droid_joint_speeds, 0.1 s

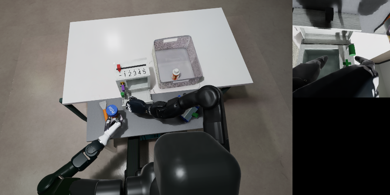R joints -105 -18 113 -13 -42 26 6, 432 124 163, 64 24 -73, -28 96 7, 55, tips -15 72 175, -17 144 184, -23 96 122, -42 99 120, -60 102 115. L joints -7 60 -41 -32 135 8 -1, 376 236 125, 98 9 -15, 9 -100 -2, 44, tips -4 91 170, -6 152 180, 4 105 117, 24 109 118, 42 111 116. Camera 63 58 1043, 40 -1 -91, -8 -100 -2

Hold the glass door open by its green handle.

[0.60, 0.04, -0.25, 0.25, -1.21, -0.01, 0.19, 0.52, 0.000, 0.000, 0.000, 0.000, 0.000, 0.000, 0.000, 0.000, 0.000, 0.000, 0.000, 0.000, 0.000, 0.000, 0.000, 0.01, -0.01, 0.00, 0.01, 0.01, 0.00, 0.00, 1.00, 0.000, 0.000, 0.000, 0.000, 0.000, 0.000, 0.000, 0.000, 0.000, 0.000, 0.000, 0.000, 0.000, 0.000, 0.000]
